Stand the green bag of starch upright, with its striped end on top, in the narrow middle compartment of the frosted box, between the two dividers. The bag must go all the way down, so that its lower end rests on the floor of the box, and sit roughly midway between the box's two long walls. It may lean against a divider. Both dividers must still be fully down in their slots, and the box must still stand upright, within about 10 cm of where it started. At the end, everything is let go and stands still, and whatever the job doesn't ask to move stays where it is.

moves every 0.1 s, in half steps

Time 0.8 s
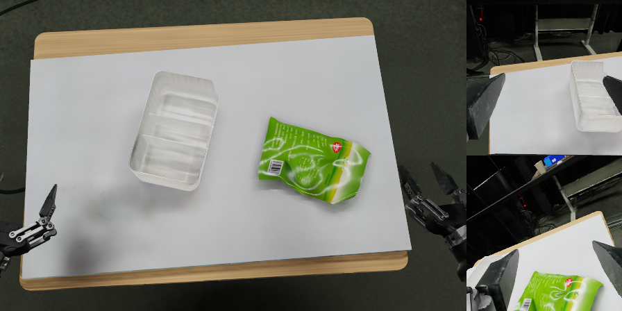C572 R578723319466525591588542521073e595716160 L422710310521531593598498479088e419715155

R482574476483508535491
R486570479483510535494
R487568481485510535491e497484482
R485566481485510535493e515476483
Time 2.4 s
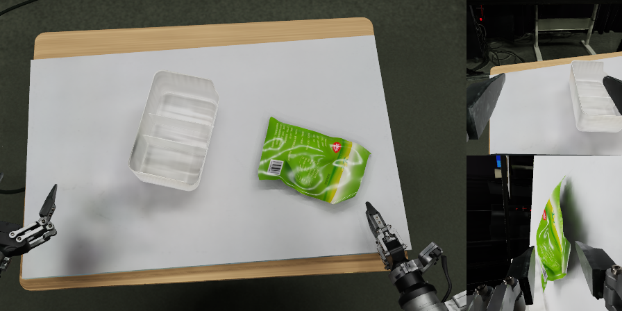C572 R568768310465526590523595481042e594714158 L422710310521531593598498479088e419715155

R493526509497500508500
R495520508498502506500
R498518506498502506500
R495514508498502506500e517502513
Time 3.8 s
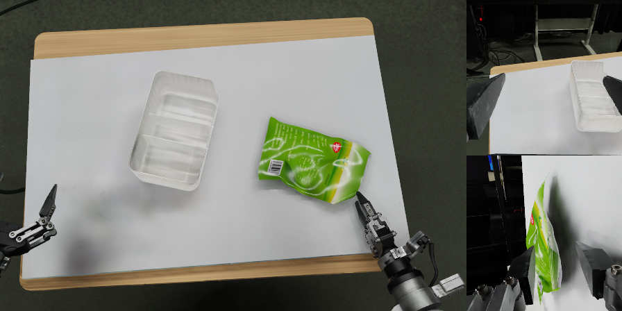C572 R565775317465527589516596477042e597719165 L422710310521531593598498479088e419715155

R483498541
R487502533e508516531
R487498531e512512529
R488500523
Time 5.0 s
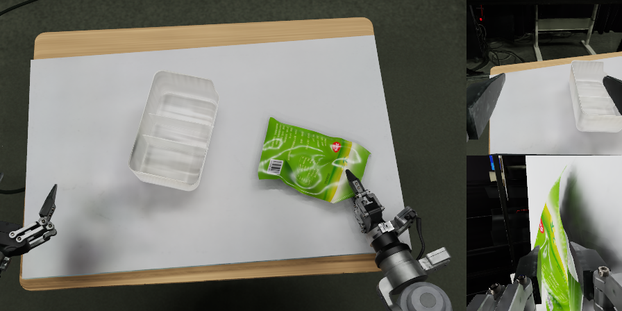C572 R560775329464526590514596477021e598726176 L422710310521531593598498479088e419715155

R500500500500500500469
R498498502500500500489
R498498502500500500493
R500498502500500500494
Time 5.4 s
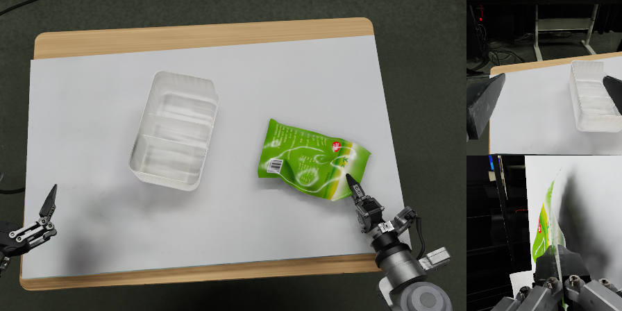C572 R560775329464526590514596477006e598726176 L422710310521531593598498479088e419715155

R500498500500500500495
R500498500500500500495
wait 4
R492466501509490491495
R486430503516482481495
R471416508518476475495
R461424509518476475495
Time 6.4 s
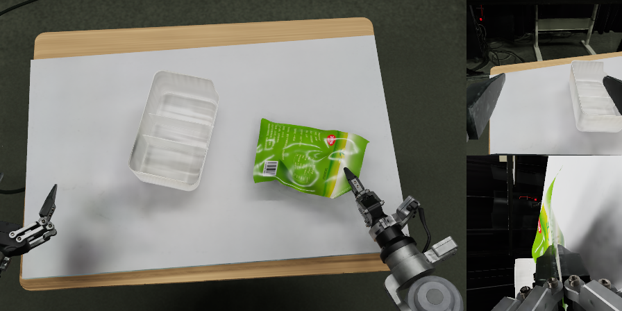C572 R556764330457524587529595488006e605723178 L422710310521531593598498479088e419715155

R451428512518476475495
R445426514518476477495
R443414515518478479495
R441404513518478479495e521502534
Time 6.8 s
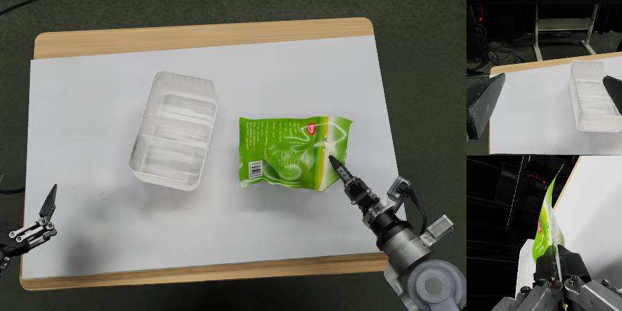C572 R546750332447523582545589504006e612721184 L422710310521531593598498479088e419715155

R437408515520478478495e519504542
R438418517520478478495
R434436517518476477495
R432444517520476478495
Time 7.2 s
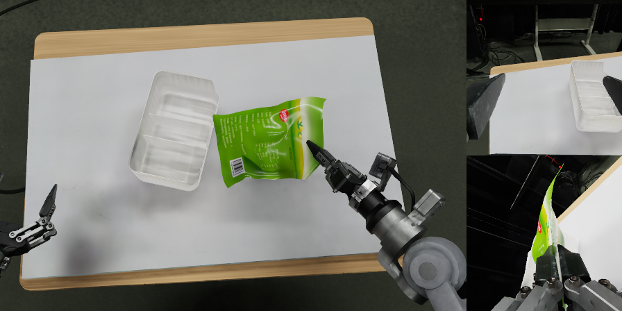C572 R534737335438523575557579523006e616722194 L422710310521531593598498479088e419715155

R434448517520476478495
R434452517518476475495
R434450519520476476495
R434446517520476478495e533480595
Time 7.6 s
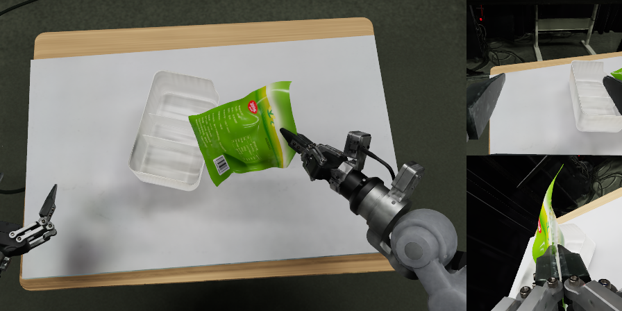C572 R523730337431525568563567539006e619722207 L422710310521531593598498479088e419715155

R434448517520476478495e534472601
R436450517520476474495
R436454517520476476495
R438454519520476476495e512466605
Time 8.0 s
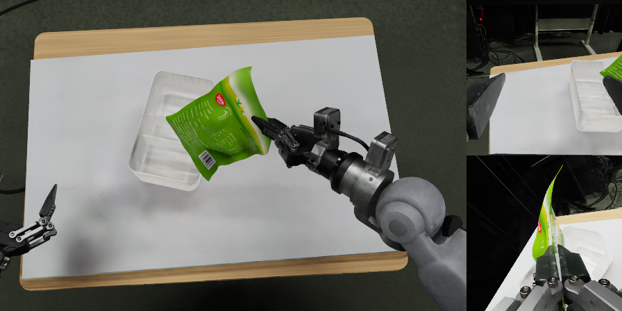C572 R508720340424530558565547560006e622718228 L422710310521531593598498479088e419715155

R438458519520476476495e511456609
R442462521520478476495
R440468519518478475495
R438470519518478477495e486458599
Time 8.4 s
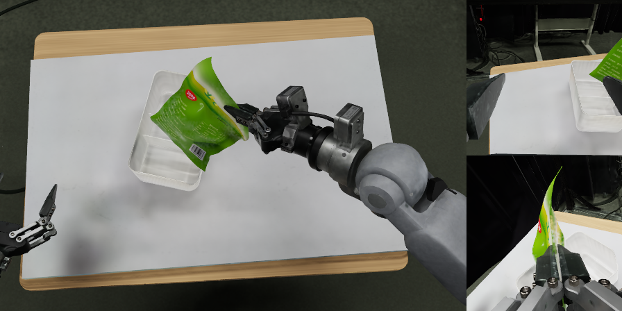C572 R496715342421537549560528575006e622711246 L422710310521531593598498479088e419715155

R440472519520476478495e490444598
R448484522520476476495
R452492522518478475495
R455492516516482479495e482446573
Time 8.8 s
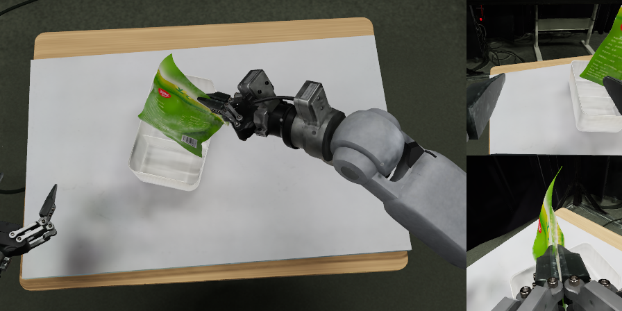C572 R486713345421545541550509586006e618703263 L422710310521531593598498479088e419715155

R467494513511488485495e496444556
R477498514511488487495
R481500515511488487495
R481498513509490489495e495452538
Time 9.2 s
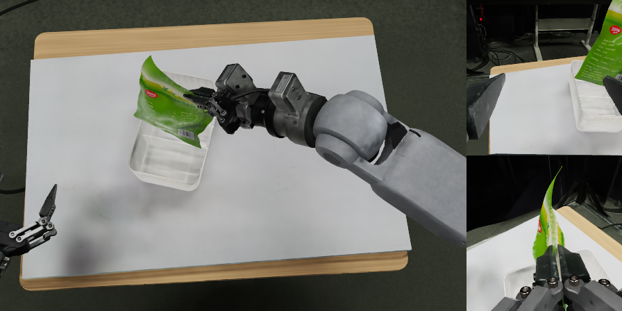C572 R480713346421549537542499591006e616694271 L422710310521531593598498479088e419715155

R483496509509492491495e499446536
R493498511507494493495
R495498514509492489495
R491498511511488485495
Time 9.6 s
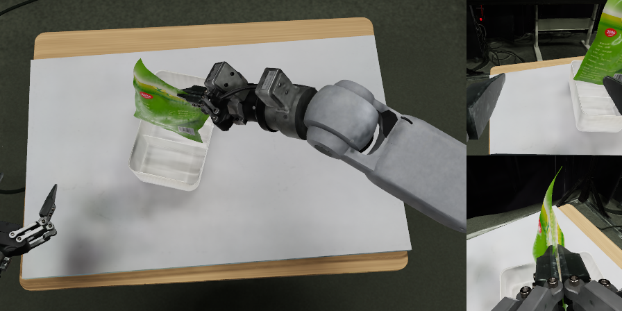C572 R478713347423553534535491593006e616687277 L422710310521531593598498479088e419715155

R485494509513486485495e491434537
R489494509509492491495e498434530
R501496512504498494495
R507498513
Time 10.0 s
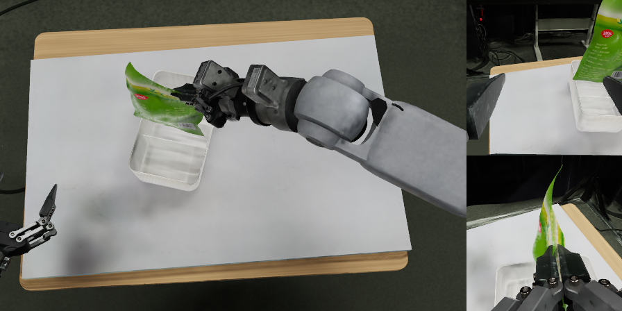C572 R476713347424556532529485594006e615678281 L422710310521531593598498479088e419715155

R505498508
R503496508
R501496508
R502498506
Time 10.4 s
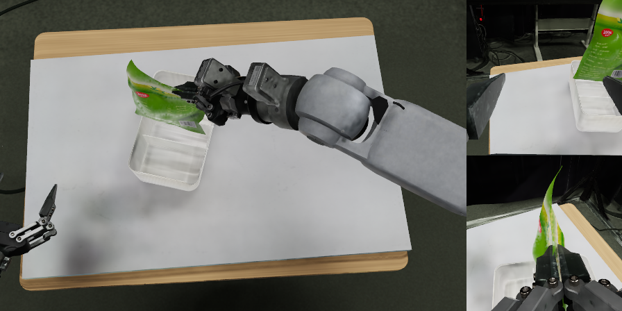C572 R476713348424556533530485594006e615678281 L422710310521531593598498479088e419715155

hold
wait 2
R502530502
R504560502
R506566498
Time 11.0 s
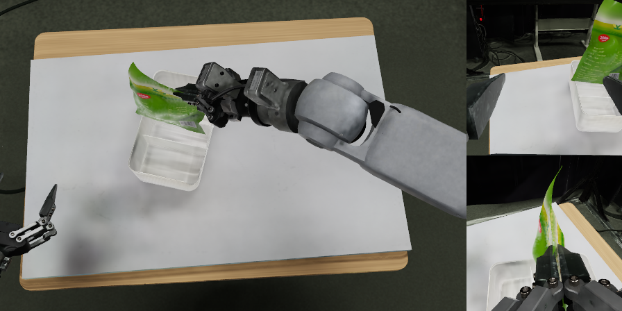C572 R476716349423555533530484594006e615679281 L422710310521531593598498479088e419715155

R504568498
R502564500e500502500
R502564498e500498502
R502554496
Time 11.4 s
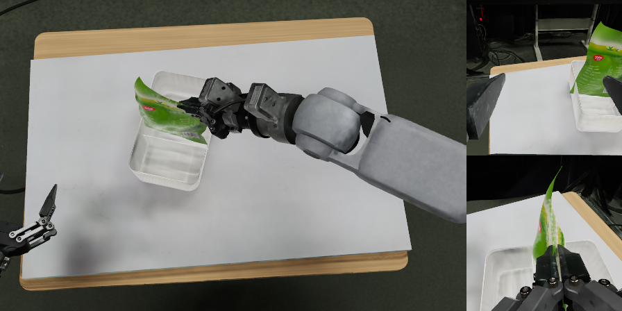C572 R477730348424556533530485594006e615681280 L422710310521531593598498479088e419715155

R502540502
R498540498
R498536496
R498528496
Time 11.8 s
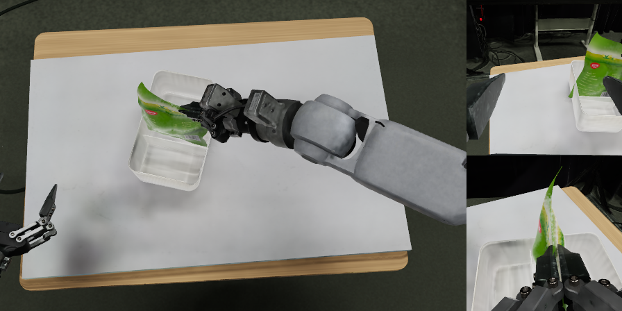C572 R477736349424556533530485594006e614683280 L422710310521531593598498479088e419715155

R500522498
R500518498
R500518498e500494504
R498518496e498494504
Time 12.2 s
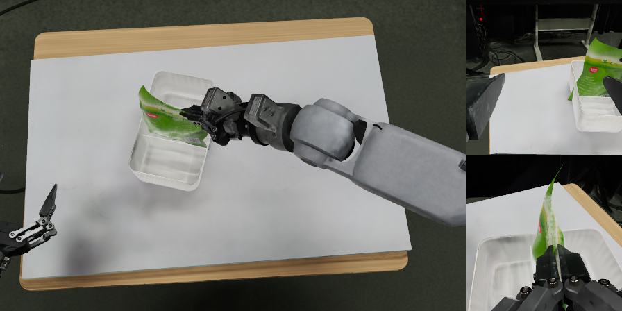C572 R477739348424556533530485594006e614683280 L422710310521531593598498479088e419715155

R498518498
R498512500
R500508500
R500506498
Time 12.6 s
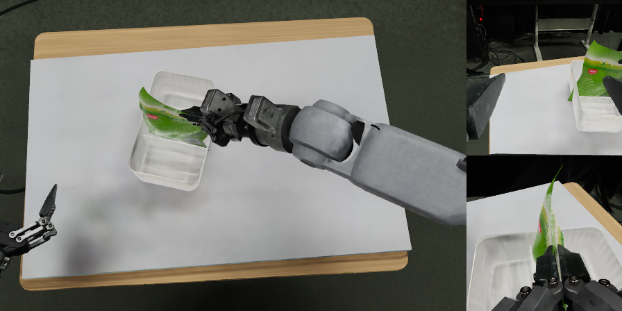C572 R477740349424556533530485594006e613683280 L422710310521531593598498479088e419715155

R500506498
R500506498
R500506498
R500504498
R500504498
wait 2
R500502498500500500525
R500502498500500500525
R500502498500500500520
R500500500500500500507
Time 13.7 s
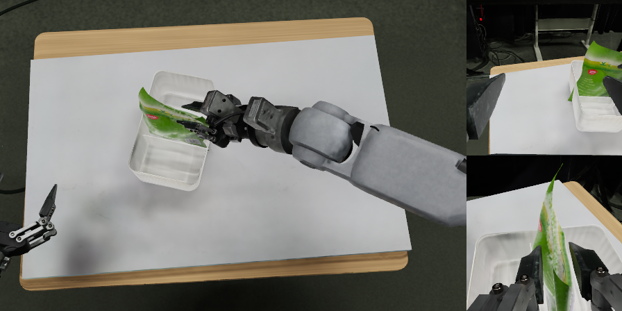C572 R477741348424556533530485594029e614683280 L422710310521531593598498479088e419715155

hold
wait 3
R519466491500500500507
R537432483500500500507
R549406484502502502512
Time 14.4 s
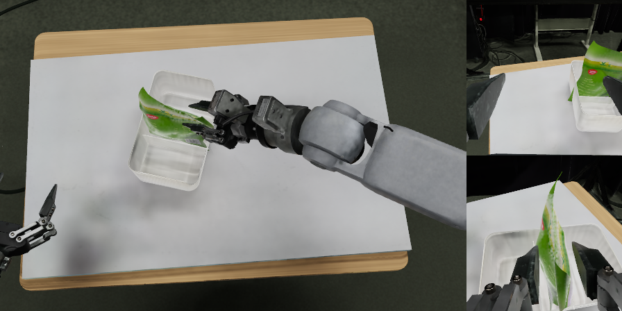C572 R482734346424556533530486594036e618680278 L422710310521531593598498479088e419715155

R547402486504500502509
R548406482502500500512
R547406484502500500508
R527438490504500502505
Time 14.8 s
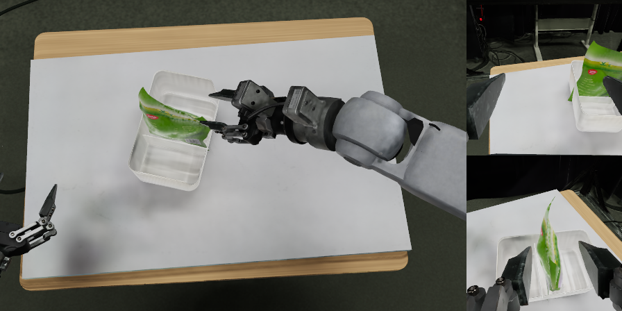C572 R490719342424556533530486594048e627673272 L422710310521531593598498479088e419715155

R510472499
R500494498
hold
hold
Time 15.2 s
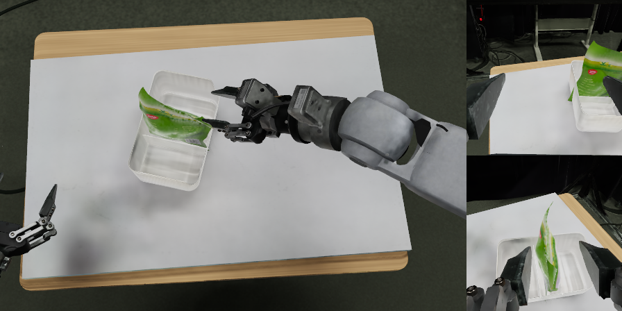C572 R491716342424555534530485594049e628672271 L422710310521531593598498479088e419715155

hold
hold
hold
hold
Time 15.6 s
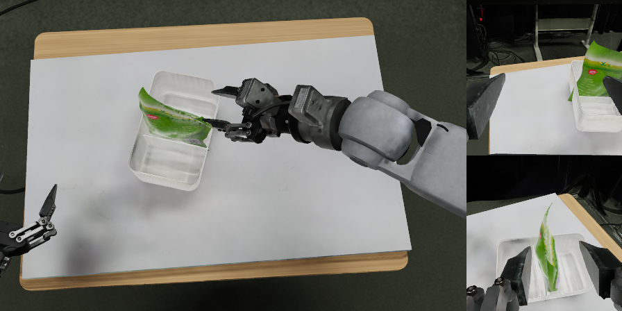C572 R491716342424555534530485594049e628672271 L422710310521531593598498479088e419715155

hold
hold
hold
hold
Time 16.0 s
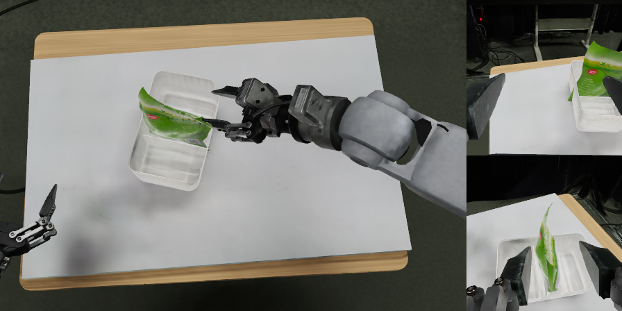C572 R491716342424555534530485594049e628672271 L422710310521531593598498479088e419715155

hold
hold
hold
hold
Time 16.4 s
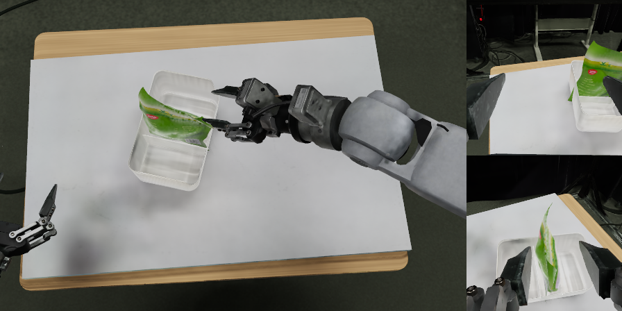C572 R491716342424555534530485594049e628672271 L422710310521531593598498479088e419715155

done
